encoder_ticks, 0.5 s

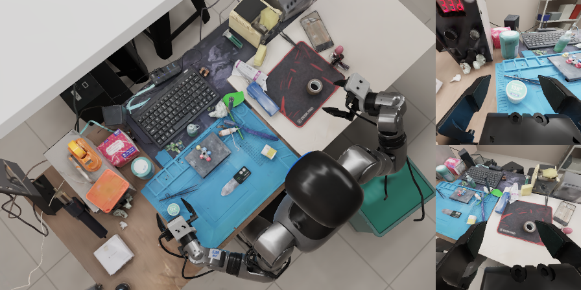R joints 14 -35 -69 -49 14 76 83, 161 -278 202, 75 31 -59, 34 -94 -5, 82. L joints 8 14 37 -9 -7 12 -42, 250 272 56, 93 -16 -32, -18 -98 -1, 81. Camera 122 203 1201, 15 -15 -98, -68 -73 0
2209,1647,1259,1491,2202,2916,2989,82,2135,2212,2467,1941,1963,2190,1573,81

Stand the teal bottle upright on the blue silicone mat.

2209,1647,1259,1491,2202,2916,2989,82,2043,2203,2422,1878,1998,2339,1682,82
